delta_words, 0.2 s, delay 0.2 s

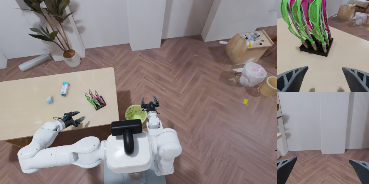R 65 1250 681, -13 13 98, 99 4 12, 85. L -479 1220 511, 57 51 65, 76 -1 -65, 59. Camera 1326, -2 86 51, 100 2 0

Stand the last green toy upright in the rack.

done
